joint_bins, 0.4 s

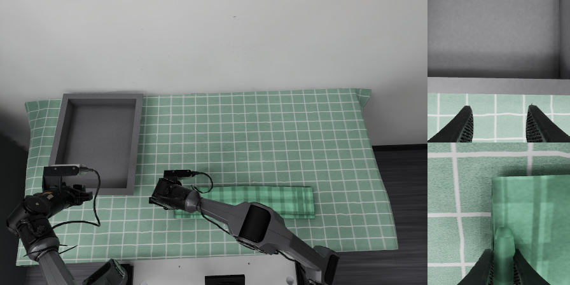R joints 66 133 -108 -5 67 67, 220 118 25, 6 -2 -100, -2 -100 2, 12. L joints 37 64 -48 -23 59 48, 236 382 194, 45 -2 -89, -3 -100 1, 35. Camera 13 3 1046, 38 -2 -93, -5 -100 0

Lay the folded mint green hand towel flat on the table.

105 67 185 163 103 92 0 128 128 128 128 128 128 90
